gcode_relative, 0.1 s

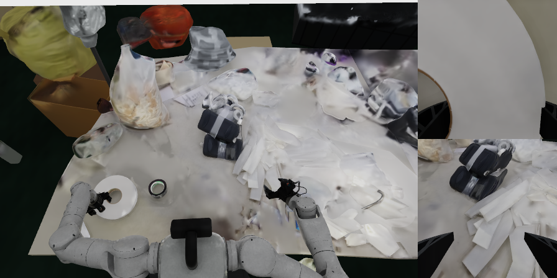R 359 -409 233, 75 32 -58, 38 -92 -2, 89. L 327 551 32, 1 -3 -100, -71 71 -3, 84. Camera -84 -40 1416, 53 -3 -85, -4 -100 1

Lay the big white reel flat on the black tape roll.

T2 G91 G1 X0.6 Y-0.2 Z14.1 A0.0 B0.0 C0.0 S43.5
